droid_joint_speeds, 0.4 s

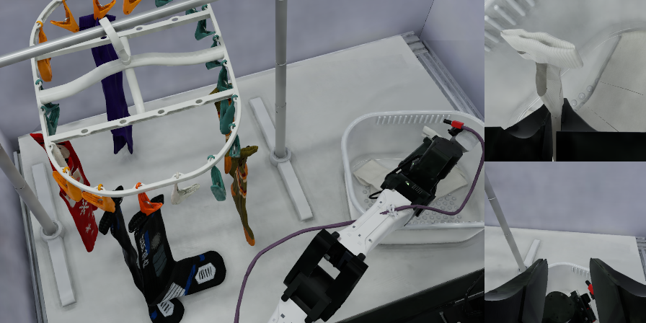R joints 10 37 73 -31 0 1, 214 -270 458, 98 15 9, 15 -99 -2, 39. L joints -65 148 132 -11 -17 14, 341 -296 111, 62 -65 -44, -78 -51 -35, 4. Camera -130 296 1097, 51 -18 -84, -34 -94 0

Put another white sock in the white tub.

[-0.05, 0.01, 0.01, -0.01, -0.04, 0.02, 0.53, 0.00, 0.29, 0.30, -0.11, 0.02, -0.01, 1.00]
